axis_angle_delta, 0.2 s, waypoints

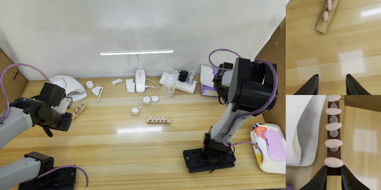R 232 -518 54, 2 -65 -76, -100 -5 1, 17. L 185 253 106, 33 -1 -94, -26 -96 -8, 32. Camera -222 -15 781, 60 -8 -79, -13 -99 0

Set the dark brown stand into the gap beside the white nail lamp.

right position: 0.6 -1.3 -1.7; rotation: -0.01 0.03 1.00 1.6; gripper: 0.0
left position: 0.0 0.0 0.0; rotation: 0.14 -0.97 0.21 0.1; gripper: 3.2
